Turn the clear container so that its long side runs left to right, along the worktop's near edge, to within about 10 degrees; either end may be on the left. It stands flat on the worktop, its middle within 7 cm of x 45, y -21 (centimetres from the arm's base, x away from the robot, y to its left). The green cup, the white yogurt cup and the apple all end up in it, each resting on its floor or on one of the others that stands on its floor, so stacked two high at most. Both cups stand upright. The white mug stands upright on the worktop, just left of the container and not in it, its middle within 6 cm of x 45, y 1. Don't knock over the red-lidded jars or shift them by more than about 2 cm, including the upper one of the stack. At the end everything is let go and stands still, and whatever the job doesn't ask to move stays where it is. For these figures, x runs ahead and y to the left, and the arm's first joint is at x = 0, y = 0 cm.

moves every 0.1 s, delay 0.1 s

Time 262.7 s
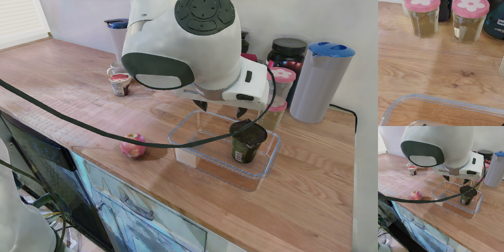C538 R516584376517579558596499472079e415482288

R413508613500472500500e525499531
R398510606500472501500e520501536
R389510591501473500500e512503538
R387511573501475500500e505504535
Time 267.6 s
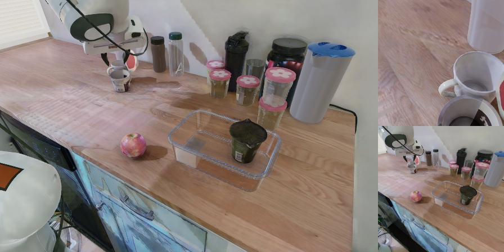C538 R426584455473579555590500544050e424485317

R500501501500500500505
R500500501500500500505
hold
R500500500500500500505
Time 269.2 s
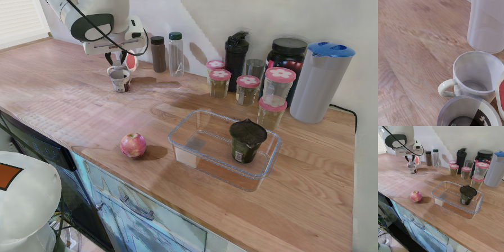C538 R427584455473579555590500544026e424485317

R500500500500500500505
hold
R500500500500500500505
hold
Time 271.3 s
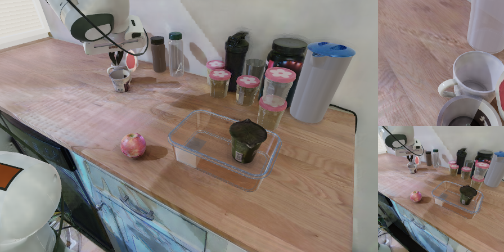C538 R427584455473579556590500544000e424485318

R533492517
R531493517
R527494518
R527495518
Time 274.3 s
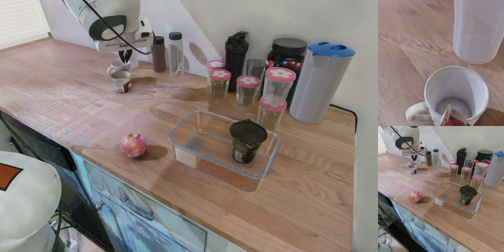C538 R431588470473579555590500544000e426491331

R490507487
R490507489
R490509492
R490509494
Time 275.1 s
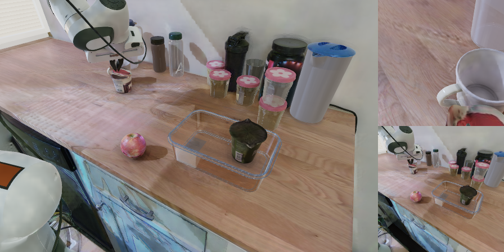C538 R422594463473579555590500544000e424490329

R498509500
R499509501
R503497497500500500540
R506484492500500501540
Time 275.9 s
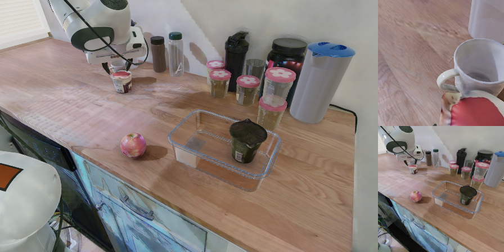C538 R426593456474579555590500543067e424487323

R508497489500499501506
R505499493
R504500494
R504500494
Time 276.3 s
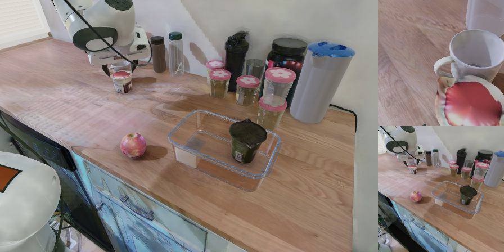C538 R430592452473579555590501544079e425486320

R505499493
R505498494
R504499494
R504500493
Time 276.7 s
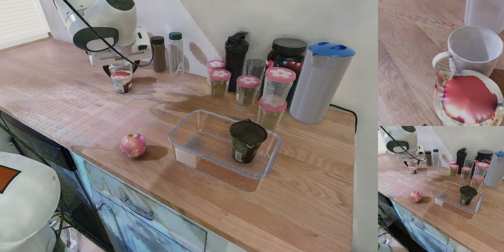C538 R432592449473579555590500544079e425485318

R503499495
R502499498
hold
hold
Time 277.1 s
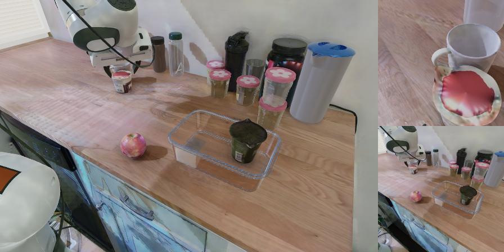C538 R433592448473579555590501544079e425485317

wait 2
R499511504
R497522508
R495530513
R495528514
R495521514
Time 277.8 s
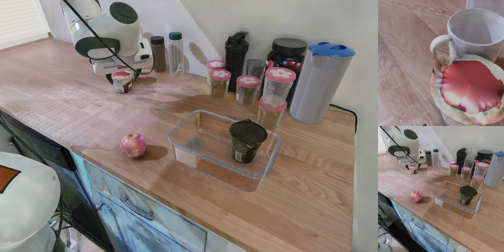C538 R431601451472579554590501544079e426488324

R495518514
R494514514
R494512514
R494509514
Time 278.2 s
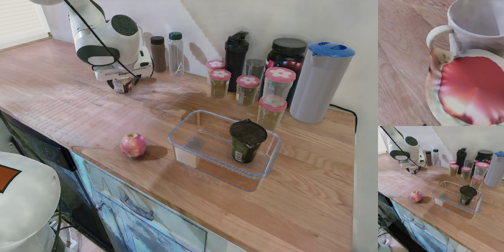C538 R429608456472579555590501544079e426492333

R493508514
R493508513
R494507512
R497503508500501500495
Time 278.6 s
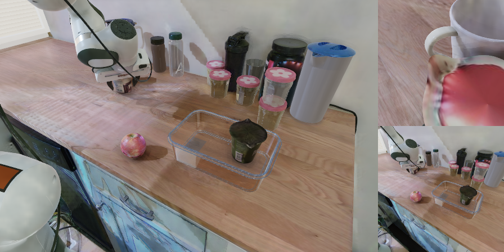C538 R427612461472579555590501544079e426495338

R499500504500501500495
R500499500500500499490
R500499500500500499490
R500500500500500500490
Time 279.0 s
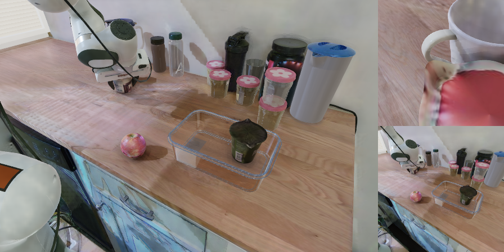C538 R426613462473579555590501544072e426496339

R500500499500500500495
R500500499500500500495
R501485496500500500495
R503471493500500500505
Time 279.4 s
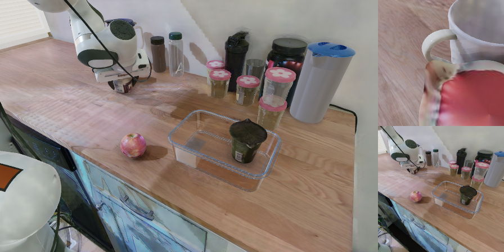C538 R426612462473579555590500544072e426495338

R503454492
R503450492
R503452494
R503452494
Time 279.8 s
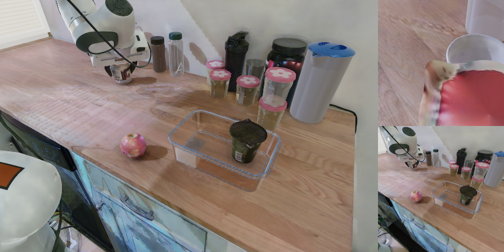C538 R428594460473579555590500544072e425489327

R501473496
R500493498
R500507501
R501502503
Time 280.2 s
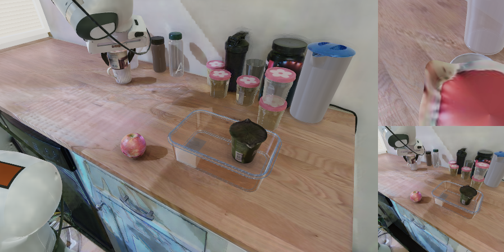C538 R428585458473579555590501544072e424486320

R500496502
hold
hold
hold
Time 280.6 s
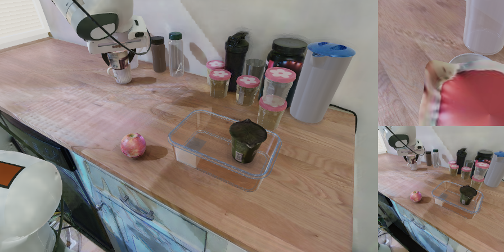C538 R428585458473579555590501544072e425486321

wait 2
R510499496500502500500e501499497
R538498484500506499500e504496487
R575496463500512499500e507492473
R602495440499516499500e506490460
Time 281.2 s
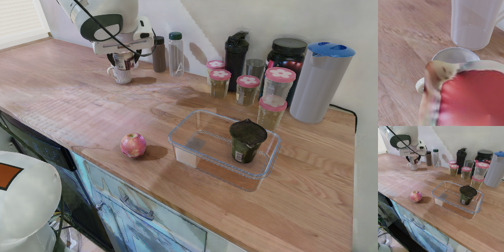C538 R439584455478579557593500537072e425486317

R609496420499519499500e501490452
R604499405499521500500e493492449
R592502393500522500500e484495449
R575504390500521500500e475498453
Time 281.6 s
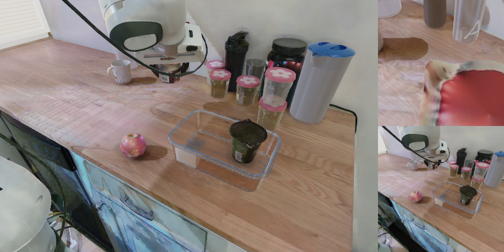C538 R486583420497580560600499507072e425482300

R554505396501519500500e470501461
R535507412501516501500e470503471
R520506434501512501500e475504480
R509504462500507500500e485503490
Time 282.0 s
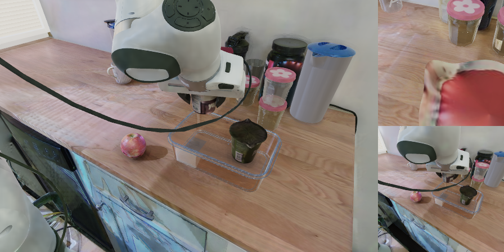C538 R508585379513579560598500479072e415482285

R502501488e494501496
hold
hold
hold
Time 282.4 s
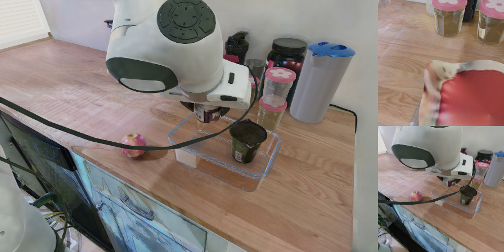C538 R510586373515578560597500475072e412483282

hold
hold
R500513499
R500525500
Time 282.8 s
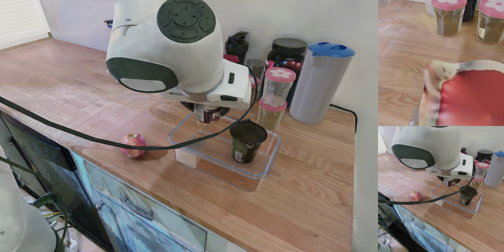C538 R510586373515579560597500475072e413483283

R500533500
R501530501
R501527501
R501529501
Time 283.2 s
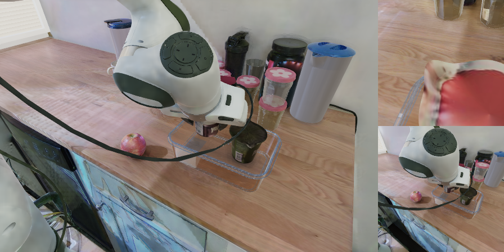C538 R509599373515579559597500475072e421482288

R501526502
R501521502
R501514501
R500512500
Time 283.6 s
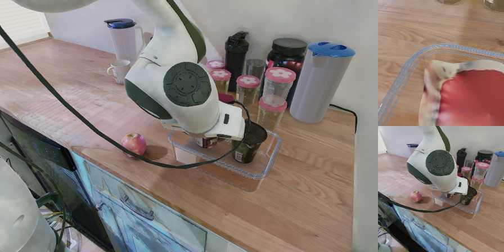C538 R509609373515579559597500475072e428482295

R500506501500500500514
R500502502501500500509
R500499501501500500506
hold
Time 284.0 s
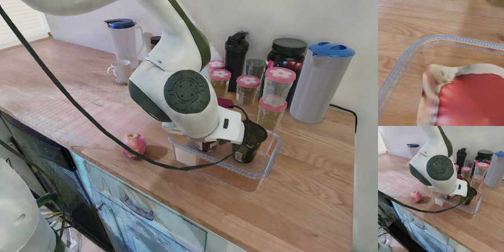C538 R510611373516579560597500475079e430482297

hold
hold
R496493489
R494487479
R493478473
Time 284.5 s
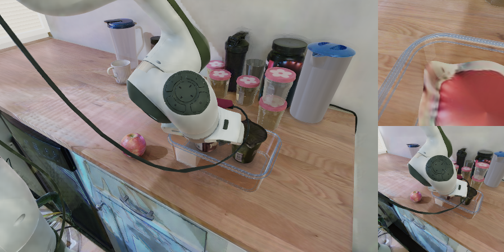C538 R509610371516579560597500475079e428482294

R492475476
R494467483496499501500
R495461488493500502500
R498455495488500504500
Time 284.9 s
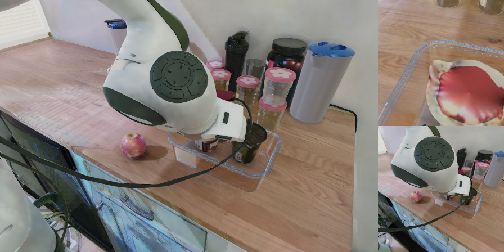C538 R507598363515580558597500475079e414483282

R499455499484500505500
R502474500489501503500
R501492500496501501500
R499508497
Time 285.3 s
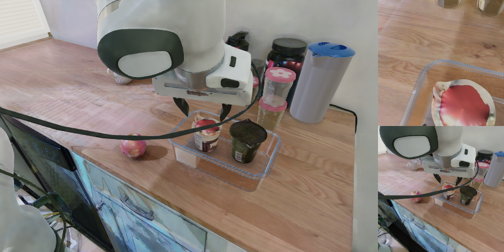C538 R507583362511588545597500475079e401485282

R501503500
R502498502
hold
hold
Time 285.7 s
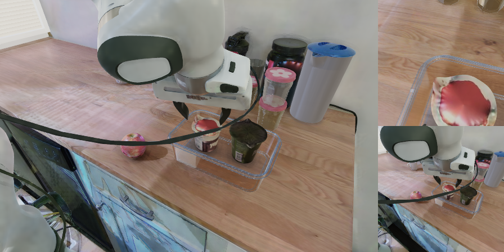C538 R507584362511588545597500475079e401485282

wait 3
R496500502e499500499
R486501506499499502500e496502496
R471501511497498505500e492504491
R459501513495498507500e488506486
R451501511493498507500e485508482
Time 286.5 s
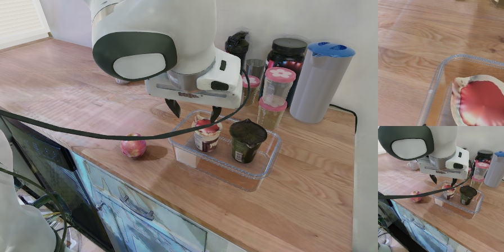C538 R499585365506590543597505477079e400486280

R445503506490498507500e485509479
R443504500488499506500e485511476
R445505495486501505500e487512474
R450506489485502503500e489512474
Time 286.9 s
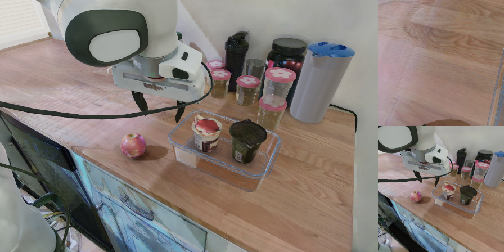C538 R476586367495596529597511478079e394489272

R456506483485503500500e491513474
R464504480487504498500e492514473
R471504479488505497500e494514475
R479503482490504496500e498510480
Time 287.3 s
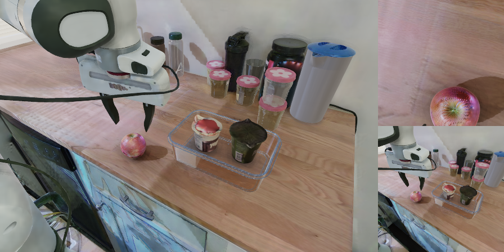C538 R459589361496599509595507471079e391494262

R487502486492503496500e500507486
R493501490496502497500e500505490
R498501495e499503496
hold
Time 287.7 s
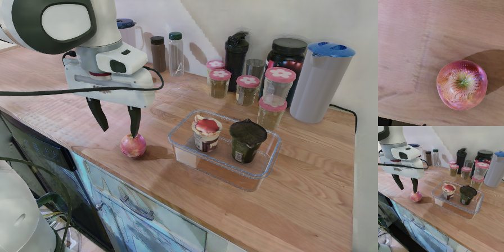C538 R454589356500600500594500467079e391497257

hold
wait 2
R503508508
R505517517
R506525522
